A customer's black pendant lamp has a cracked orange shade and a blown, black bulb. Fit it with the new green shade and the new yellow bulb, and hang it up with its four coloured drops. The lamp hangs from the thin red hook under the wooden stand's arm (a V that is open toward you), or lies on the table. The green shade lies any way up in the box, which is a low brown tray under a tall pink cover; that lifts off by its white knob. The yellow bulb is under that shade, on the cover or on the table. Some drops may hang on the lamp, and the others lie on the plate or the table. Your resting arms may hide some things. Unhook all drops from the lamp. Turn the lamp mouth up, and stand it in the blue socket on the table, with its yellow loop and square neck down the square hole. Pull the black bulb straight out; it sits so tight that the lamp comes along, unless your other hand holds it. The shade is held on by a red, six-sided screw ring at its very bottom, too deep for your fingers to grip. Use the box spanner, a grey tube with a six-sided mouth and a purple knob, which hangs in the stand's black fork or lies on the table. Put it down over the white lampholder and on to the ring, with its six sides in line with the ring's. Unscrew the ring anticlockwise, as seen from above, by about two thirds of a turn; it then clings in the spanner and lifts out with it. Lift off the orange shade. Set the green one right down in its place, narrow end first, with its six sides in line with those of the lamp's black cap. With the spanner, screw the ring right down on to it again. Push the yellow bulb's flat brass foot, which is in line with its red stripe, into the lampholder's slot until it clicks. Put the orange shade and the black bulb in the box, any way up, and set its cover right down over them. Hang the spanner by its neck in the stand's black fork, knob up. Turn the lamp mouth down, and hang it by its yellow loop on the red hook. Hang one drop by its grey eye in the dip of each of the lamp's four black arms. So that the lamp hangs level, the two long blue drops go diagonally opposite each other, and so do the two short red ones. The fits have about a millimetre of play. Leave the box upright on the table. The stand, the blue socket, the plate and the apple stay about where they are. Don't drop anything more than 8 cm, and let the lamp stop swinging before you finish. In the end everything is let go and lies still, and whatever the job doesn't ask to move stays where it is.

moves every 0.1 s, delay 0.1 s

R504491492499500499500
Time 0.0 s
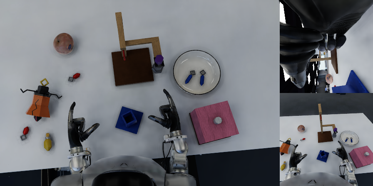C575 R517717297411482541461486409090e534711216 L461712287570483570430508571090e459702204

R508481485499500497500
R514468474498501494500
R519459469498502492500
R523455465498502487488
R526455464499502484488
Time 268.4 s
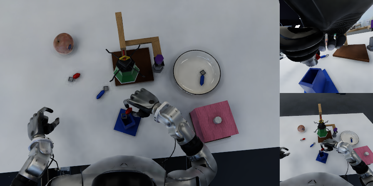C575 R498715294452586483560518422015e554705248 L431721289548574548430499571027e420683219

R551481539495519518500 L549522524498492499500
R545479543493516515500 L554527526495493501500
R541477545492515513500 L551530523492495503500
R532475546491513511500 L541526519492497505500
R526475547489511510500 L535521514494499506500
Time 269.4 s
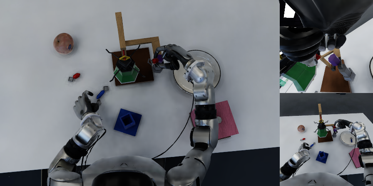C575 R517696332422561488522510403015e552691268 L462734307541577549422502563027e443706246

R492483535492507505500 L505498502
R492490525494506504500 L505497502
R492494518496505503500 L504497502
R494499508498504502500 L503498501
R496500502 L502499500
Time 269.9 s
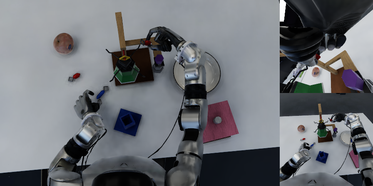C575 R510691343416553487516500401015e542680279 L463733308542576549423501564027e443706246

R499497500 Le497497504
R500492501 Le496497504
R501491503 L502501500
R502492503
R502493503
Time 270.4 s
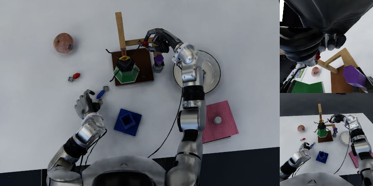C575 R509693343416553487514498401015e542682278 L464733308542576549424501564027e442706247

R502492503
R502493502
R501494501
R501496501
R502498501
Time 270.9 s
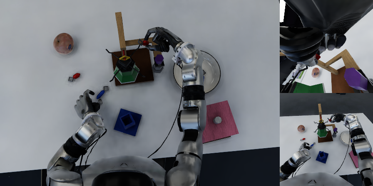C575 R509692343416553488514500401015e542681278 L463733308542576549423501564027e442706247

hold
hold
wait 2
R500502499498503501500
R499505498495506502500
R499506496494507502500
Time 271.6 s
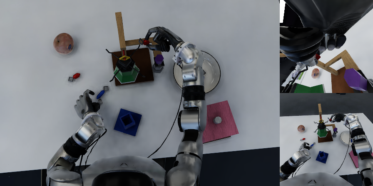C575 R510692343416553490512499401015e543682278 L463733308542576549423501564027e442706247

R499505496495507502500
R497506495497504502500
R495506495
R494507494
R492508493
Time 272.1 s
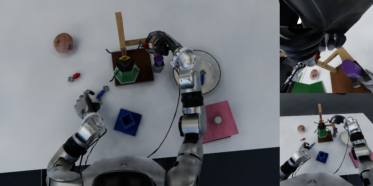C575 R510694342414551493504494400015e544687276 L463733308542576549423501564027e442706247

R494509494
R496510496
R498510497
R498511497
R498509497
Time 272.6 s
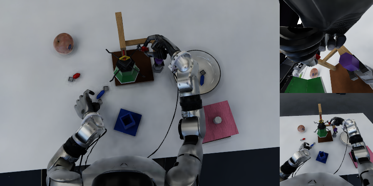C575 R508697340414550494504495400015e544690274 L463733308542576549423501564027e442706247

R498506498
R499504499
R499504499
R499505499
R498504499
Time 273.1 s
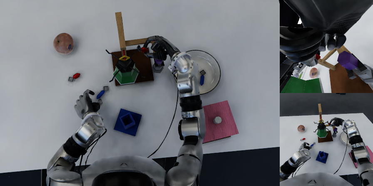C575 R508698340414550493505495400015e544690273 L463733308542576549423501564027e442706247

R499504499
R500503499
R500502499
hold
hold
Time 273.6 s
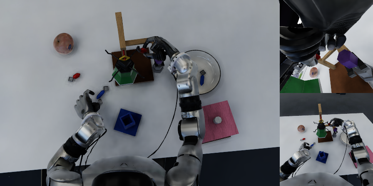C575 R508698339414550493505495400015e544691273 L463733308542576549423501564027e442706247

hold
hold
R501501500500500500519
R501501500500500500519
R500500500500500500510
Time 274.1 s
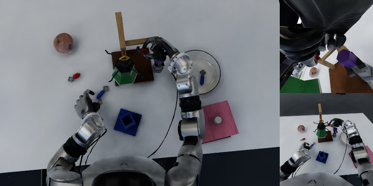C575 R508699339414550493505494400022e544691273 L463733308542576549423501564027e442706247

R499498500
R499498500
R499497500
R499498500
hold
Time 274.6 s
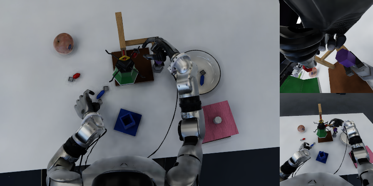C575 R508699339414550493505494400026e544691273 L463733308542576549423501564027e442706247

hold
hold
hold
hold
hold
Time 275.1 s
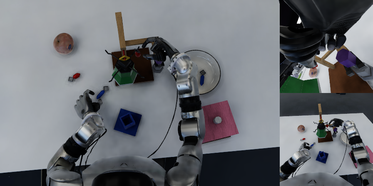C575 R508699339414550493505494400026e544691273 L463733308542576549423501564027e442706247

hold
hold
hold
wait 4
L503506505
L507512511499500501500
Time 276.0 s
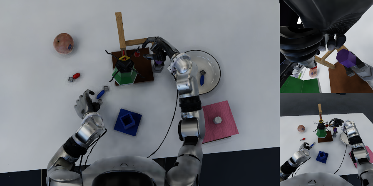C575 R508699339414550493505494400026e544691273 L463733308542576549423501564027e443706247

L508515511
L507515508
L504510504
L502504502
L501503500499500500477
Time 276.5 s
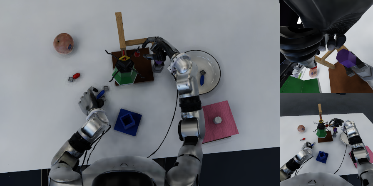C575 R508699339414550493505494400026e544691273 L466738312541577549423500564027e445706250

L501502499499500500477
L500502499499500500494
L500502499
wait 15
R508495501 L500492498
R516489502 L500483497500501498500
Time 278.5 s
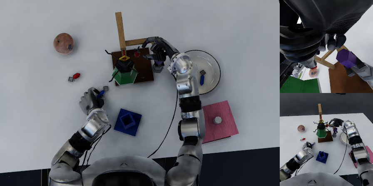C575 R508699339414550493505494400026e544690273 L466738312541577549423500564012e444705251

R525487501499501499500 L499471502501506492500
R529487499498502499500 L498464508503510486500
R538498491495507494500 L493455523504515481500
R546508485492511490500 L492447535505519478500
R552518485487514477500 L492439542505520475500
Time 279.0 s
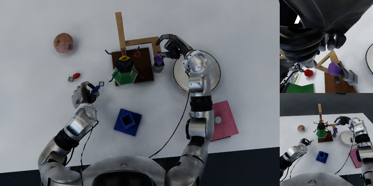C575 R521695339417556496499491400026e549687272 L462725316557570543433510573012e436699253

R554524490484515467500 L494438543503519472500
R554532495483521458500 L499440537503516471500
R552536497484526454500 L502442532503513472500
R549539494489537461500 L508448524503512473500
R548542490495546469500 L511451520504510474500
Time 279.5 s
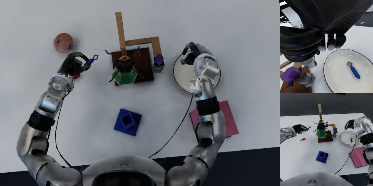C575 R543707336457590500463482409026e554684271 L461702332588540526461528588012e428685261

R542542485499548479500 L515463511504509478500
R542541481499549483500 L517471505504507481500
R539538477497541486500 L515484499504506486500
R536535476495534486500 L513492497505505488500
R531525480495523488500 L506494498504503492500
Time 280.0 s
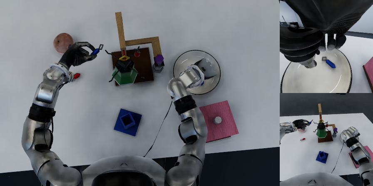C575 R557724331488598513413496450026e543690273 L468693335598514515481534592012e431683265

R523520483495515491500 L501491500503501495500
R515509490497508493500 L499489502503499497500
R506505495498504497500 L498490502503499498500
R503502497 L499490502503499498500
R502502498 L499490502503500498500
